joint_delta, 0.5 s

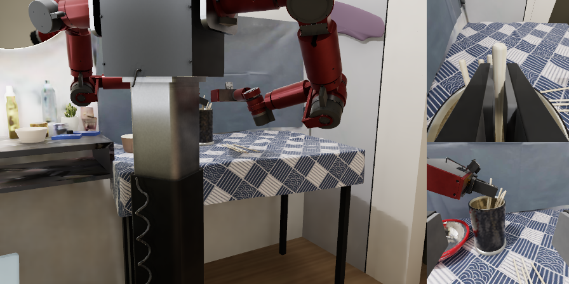R joints 134 -87 0 71 -61 -31 -66, 448 28 228, 71 70 -9, 70 -71 -2, 78. L joints -109 -72 142 -92 -7 26 -21, 591 193 194, 69 -59 -41, -65 -76 0, 4. Camera -817 -560 295, 88 44 -18, 45 -89 0

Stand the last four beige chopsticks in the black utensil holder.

R500500500500500500500499 L504498498505501494501518
